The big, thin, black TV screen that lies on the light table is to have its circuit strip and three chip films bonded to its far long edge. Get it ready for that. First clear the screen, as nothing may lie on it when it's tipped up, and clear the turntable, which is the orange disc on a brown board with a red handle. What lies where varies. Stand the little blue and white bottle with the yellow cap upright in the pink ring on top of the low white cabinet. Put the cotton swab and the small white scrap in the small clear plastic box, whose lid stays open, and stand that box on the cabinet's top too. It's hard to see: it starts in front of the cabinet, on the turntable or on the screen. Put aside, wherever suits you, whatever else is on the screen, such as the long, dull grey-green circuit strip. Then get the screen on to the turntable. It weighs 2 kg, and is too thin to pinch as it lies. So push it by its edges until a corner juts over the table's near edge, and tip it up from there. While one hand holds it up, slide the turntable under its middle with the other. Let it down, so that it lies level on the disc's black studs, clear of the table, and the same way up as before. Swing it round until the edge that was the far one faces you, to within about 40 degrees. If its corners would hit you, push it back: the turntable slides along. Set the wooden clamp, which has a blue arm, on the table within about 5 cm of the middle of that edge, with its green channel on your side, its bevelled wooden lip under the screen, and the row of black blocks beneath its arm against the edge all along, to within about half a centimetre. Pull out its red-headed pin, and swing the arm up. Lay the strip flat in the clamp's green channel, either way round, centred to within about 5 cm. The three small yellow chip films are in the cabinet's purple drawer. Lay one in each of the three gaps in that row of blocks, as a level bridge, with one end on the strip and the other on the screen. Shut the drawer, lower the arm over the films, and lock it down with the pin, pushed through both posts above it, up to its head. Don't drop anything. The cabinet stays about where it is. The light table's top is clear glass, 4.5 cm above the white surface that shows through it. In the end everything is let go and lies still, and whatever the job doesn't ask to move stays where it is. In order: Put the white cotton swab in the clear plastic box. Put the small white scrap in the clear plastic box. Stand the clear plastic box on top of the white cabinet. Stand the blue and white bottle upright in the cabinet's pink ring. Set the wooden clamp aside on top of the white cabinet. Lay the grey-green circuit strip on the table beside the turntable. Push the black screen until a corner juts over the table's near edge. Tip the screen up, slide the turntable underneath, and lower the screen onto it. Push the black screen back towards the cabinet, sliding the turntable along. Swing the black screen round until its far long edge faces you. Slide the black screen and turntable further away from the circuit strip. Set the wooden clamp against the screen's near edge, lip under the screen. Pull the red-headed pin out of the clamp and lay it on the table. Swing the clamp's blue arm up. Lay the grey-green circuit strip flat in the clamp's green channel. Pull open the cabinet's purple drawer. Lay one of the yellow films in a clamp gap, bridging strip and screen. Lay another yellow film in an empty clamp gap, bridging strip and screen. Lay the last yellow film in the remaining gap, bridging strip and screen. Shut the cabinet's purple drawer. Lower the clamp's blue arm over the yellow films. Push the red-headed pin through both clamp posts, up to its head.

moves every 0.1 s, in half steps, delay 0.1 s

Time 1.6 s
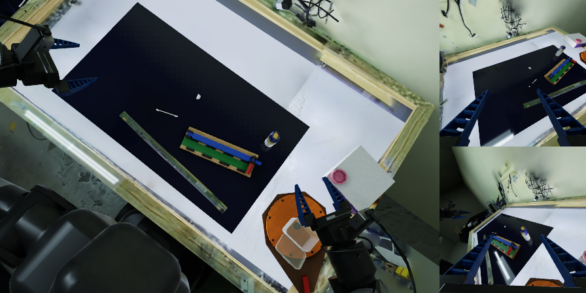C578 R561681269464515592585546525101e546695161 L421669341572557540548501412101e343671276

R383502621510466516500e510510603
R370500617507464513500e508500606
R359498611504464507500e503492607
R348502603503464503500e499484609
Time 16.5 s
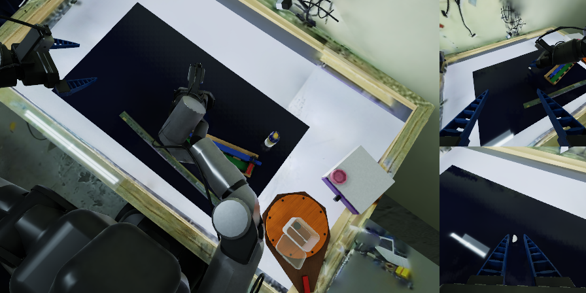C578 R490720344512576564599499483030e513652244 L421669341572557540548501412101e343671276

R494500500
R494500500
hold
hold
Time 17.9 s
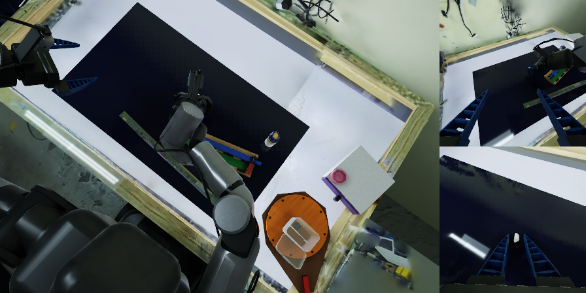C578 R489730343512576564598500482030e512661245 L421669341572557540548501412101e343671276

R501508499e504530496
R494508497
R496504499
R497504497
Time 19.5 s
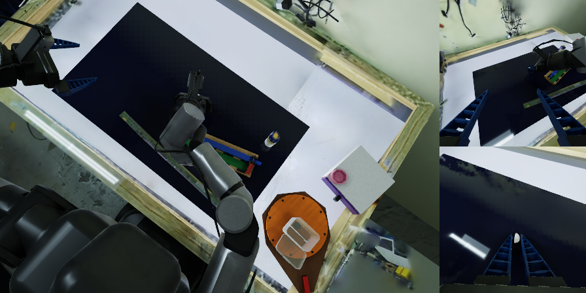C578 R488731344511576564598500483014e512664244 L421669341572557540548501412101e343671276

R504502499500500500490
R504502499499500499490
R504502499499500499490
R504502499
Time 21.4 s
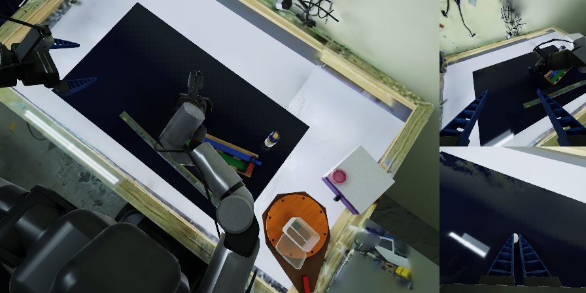C578 R489731343511577563598500482010e513664244 L421669341572557540548501412101e343671276

R527414470500504503490e549474481
R549430445496506501490e572486467
R556452423494506506490
R567462415493506504490
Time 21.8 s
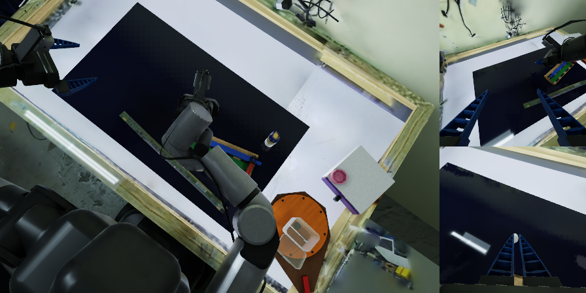C578 R495717333512579559598500479010e524658240 L421669341572557540548501412101e343671276

R567462415494506503491
R566464416494508503490
R567468415493508501491
R569476413493508501491
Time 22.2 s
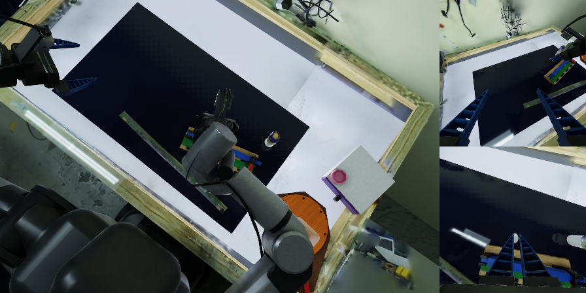C578 R508711315513584553597501475010e539654228 L421669341572557540548501412101e343671276

R569482411494508503491
R570488409494508503490
R570488409494508503491
R569490411493508501491
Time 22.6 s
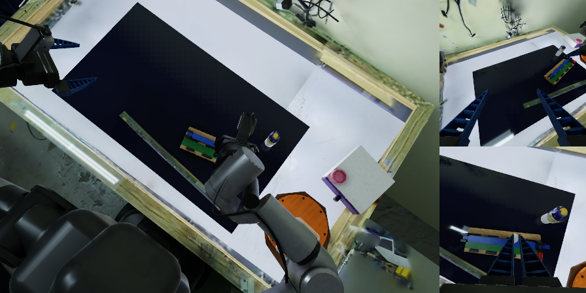C578 R521709295513587547595502470010e551651212 L421669341572557540548501412101e343671276

R572490411493508501491e532462405
R572490411492508503491e525456398
R575486411493508501490
R570486412494508500491
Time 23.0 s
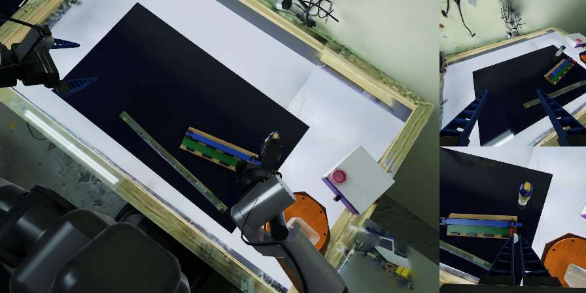C578 R535708276513591540594502465010e557645193 L421669341572557540548501412101e343671276

R570490409493508501491
R570490409493508501490
R572490411493510501490
R570490409493510501491e478470405
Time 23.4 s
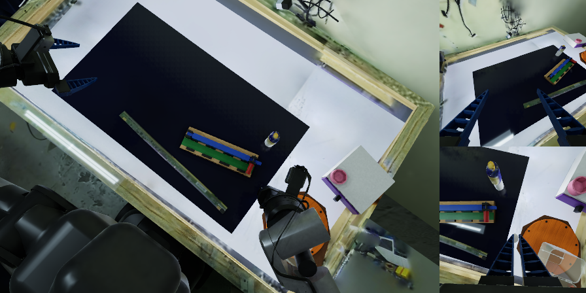C578 R548707257513593533592501461010e557641173 L421669341572557540548501412101e343671276

R570490409494510503491e473472411
R570488415494510500491
R566490422494510500491
R549496439496508501491
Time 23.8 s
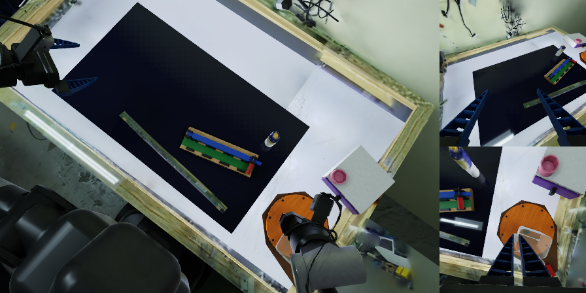C578 R561705239513595527590501456010e553637157 L421669341572557540548501412101e343671276

R538496453496506501491
R520496477
R510496493
R506498500
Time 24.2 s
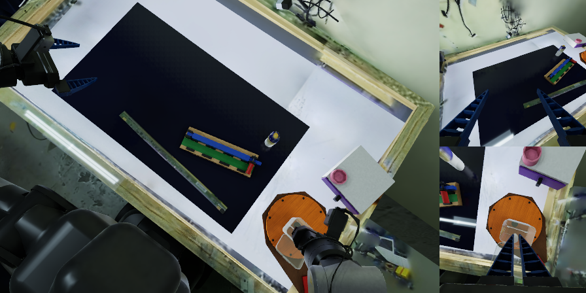C578 R567705231512596524589500454010e550636151 L421669341572557540548501412101e343671276

R506498500
R503498500
R503496500
R503496500
R503498503
R503498503
R501498501
R501498501
R501498501
R504498501
R506508500501502499491
R507518499
R506534497501504499491
R504544499
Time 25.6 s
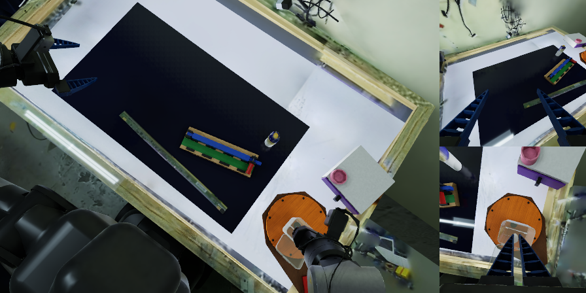C578 R568708231513596525588500453010e550636151 L421669341572557540548501412101e343671276

R500550497
R500552497
R499550499
R496546499
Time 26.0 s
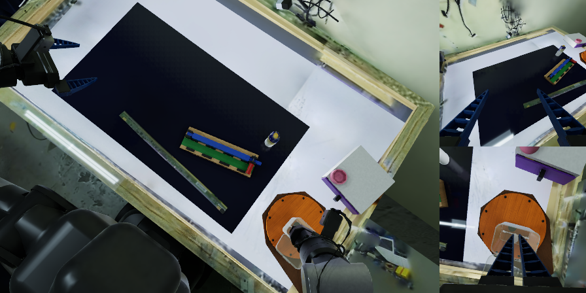C578 R569717231514596525588500452010e551637151 L421669341572557540548501412101e343671276

R497534500
R497524500
R500512500500500500514
R499504501500500500513
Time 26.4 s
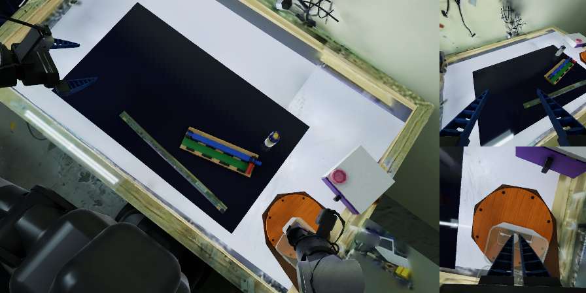C578 R568724230514596525587500452011e552638152 L421669341572557540548501412101e343671276

R500500503500500500510
hold
hold
hold
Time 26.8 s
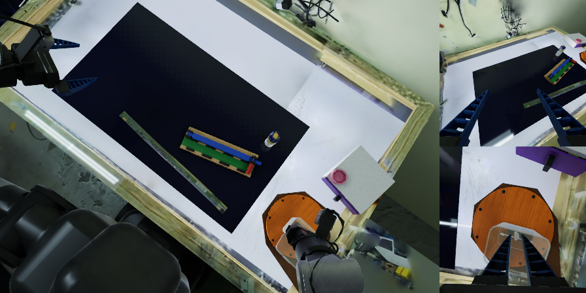C578 R568724230513596524587500451021e552639152 L421669341572557540548501412101e343671276

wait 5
R501482501
R500466500
R503442503
R503428503
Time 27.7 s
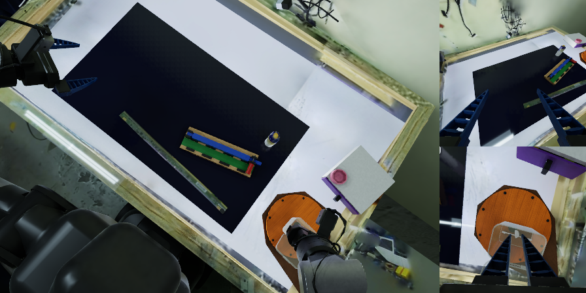C578 R568720230513596524588500452021e551638152 L421669341572557540548501412101e343671276

R506426506504496499500
R504432504504492499500
R507456504508476500500
R509476508514460500500
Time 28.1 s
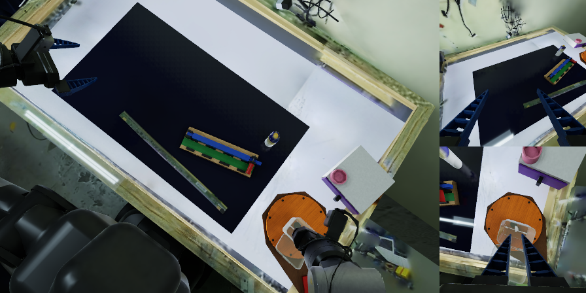C578 R568707231511596527591501458021e550636150 L421669341572557540548501412101e343671276

R511492506516458501508
R510500504516454504508
R511504503516452504505
R513506501517452503500
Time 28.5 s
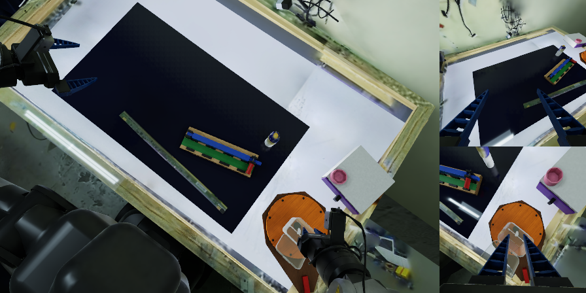C578 R569704234497592540600505495028e548635146 L421669341572557540548501412101e343671276

R511508503517452503500
R511508503516452504500
R508510503514450506500
R510510504516448504500
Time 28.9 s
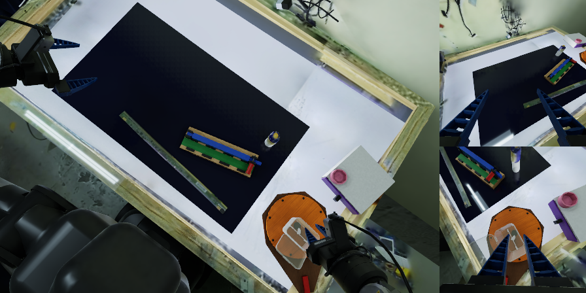C578 R570704235479586547594505535029e549637149 L421669341572557540548501412101e343671276

R510510504516452504500
R509508506513456504500
R507508504508468503500
R504506504507476501500
